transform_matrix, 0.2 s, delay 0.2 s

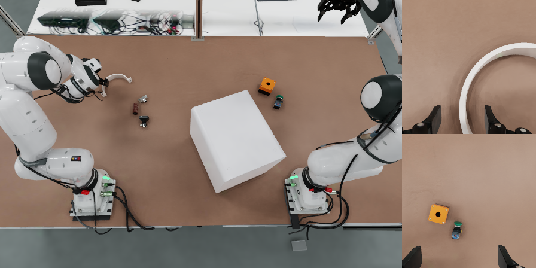R 569 -535 486, 5 -2 -100, -17 -99 1, 90. L 573 580 36, 33 -3 -94, -11 -99 0, 54. Camera -220 21 1130, 40 -2 -92, -1 -100 2
right matrix: 0.984 -0.172 0.053 0.569 -0.171 -0.985 -0.020 -0.535 0.055 0.011 -0.998 0.486; gripper: 0.090
left matrix: 0.936 -0.107 0.334 0.573 -0.102 -0.994 -0.032 0.580 0.336 -0.004 -0.942 0.036; gripper: 0.054

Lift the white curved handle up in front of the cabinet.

left matrix: 0.935 -0.106 0.339 0.580 -0.097 -0.994 -0.042 0.579 0.342 0.006 -0.940 0.026; gripper: 0.055
